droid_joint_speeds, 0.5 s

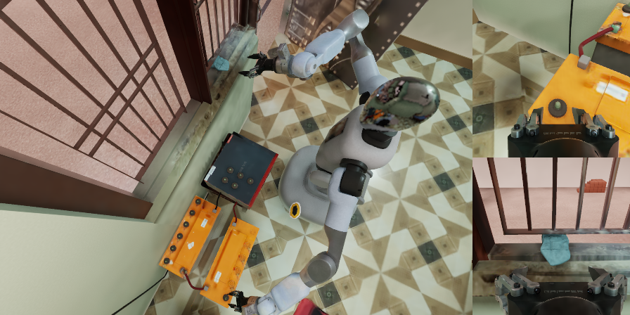R joints 53 47 -59 112 138 -16 78, 616 -110 972, 89 0 -46, 0 -100 0, 95. L joints 86 -23 -29 -31 -79 9 31, 201 915 416, 54 34 -77, 53 -85 0, 48. Camera 323 569 1846, 13 -28 -95, -90 -44 0

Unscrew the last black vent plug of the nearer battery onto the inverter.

[0.00, 0.00, 0.00, 0.00, 0.00, 0.00, 0.00, 0.08, -0.42, -0.07, 0.20, 0.29, 0.21, 0.00, 0.11, 0.54]
